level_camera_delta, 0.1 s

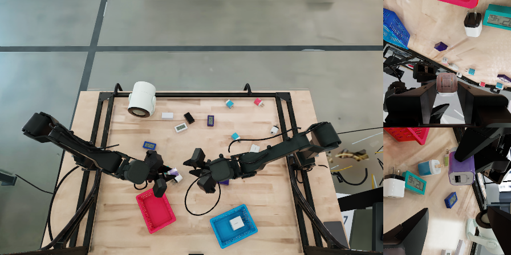R -8 877 238, -86 48 19, -40 -84 36, 54. L -75 886 216, 84 54 11, -35 38 85, 28. Camera 1027, 0 91 43, 100 0 0

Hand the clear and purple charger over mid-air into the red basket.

R500500500 L503505484511516508472
